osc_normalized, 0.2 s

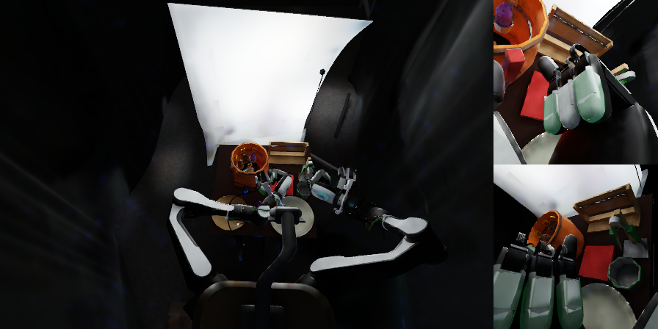R 423 -253 250, 76 -17 -63, -9 -98 15, 94, tips 40 132 71, 42 10 78, 22 76 6, 35 73 -11, 48 73 -25. L 449 -19 158, 62 50 -61, 55 -83 -12, 39, tips 31 -102 73, 31 -37 77, 20 -73 13, 36 -71 1, 49 -73 -16. Camera -149 27 1256, 51 2 -86, 2 -100 -2

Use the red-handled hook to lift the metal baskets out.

[0.000, 0.000, 0.000, 0.000, 0.000, 0.000, -1.00, 0.000, 0.000, 0.000, 0.000, 0.000, 0.000, 0.000, 0.000, 0.000, 0.000, 0.000, 0.000, 0.000, 0.000, 0.000, 0.016, 0.011, -0.032, 0.000, 0.000, 0.000, 0.07, 0.000, 0.000, 0.000, 0.000, 0.000, 0.000, 0.000, 0.000, 0.000, 0.000, 0.000, 0.000, 0.000, 0.000, 0.000]
